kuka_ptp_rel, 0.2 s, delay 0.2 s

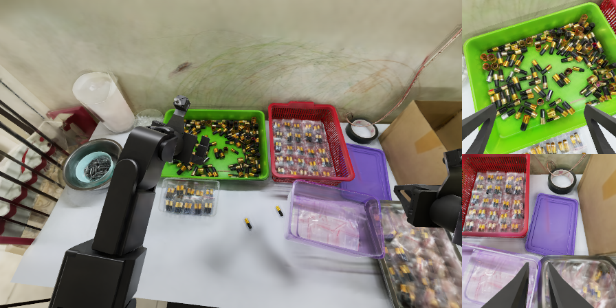R joints 28 20 -22 -129 -28 2 65, 371 -342 177, 66 -2 -75, -3 -100 0, 20. L joints 4 -7 -9 108 11 -9 -73, 522 139 136, 57 -21 -79, -36 -93 -1, 99. Torso joints 38. Base. Camera 217 23 593, 50 1 -86, 0 -100 0

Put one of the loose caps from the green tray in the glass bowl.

R: GRIP(21.5)
L: PTP_REL {A1 3.72, A2 -3.21, A3 -2.83, A4 -3.96, A5 4.00, A6 -6.49, A7 -1.80}
L: GRIP(50.0)
